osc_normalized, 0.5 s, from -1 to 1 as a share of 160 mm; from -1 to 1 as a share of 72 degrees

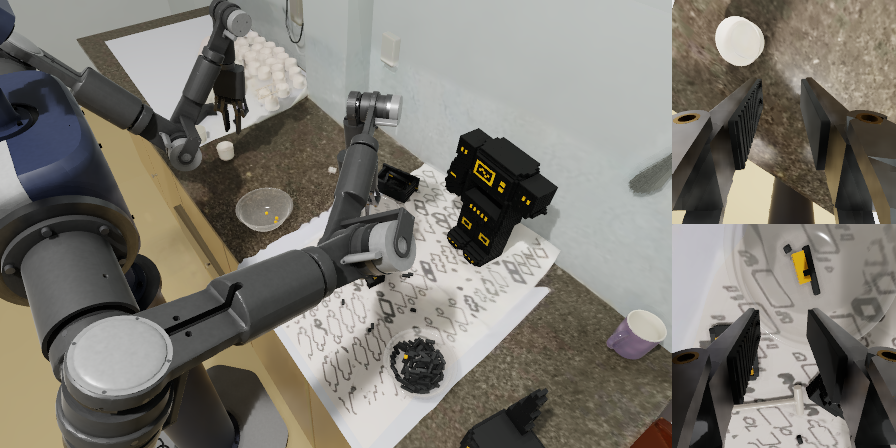R 582 -41 101, 12 2 -99, 56 -82 5, 32. L 453 416 141, -8 3 -100, 66 -75 -7, 26. Camera 83 -656 933, 38 55 -74, 83 -56 0

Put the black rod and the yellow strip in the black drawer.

[0.195, -0.100, -0.084, -0.002, 0.049, 0.034, 0.15, 0.000, 0.000, 0.000, 0.000, 0.000, 0.000, 0.23]
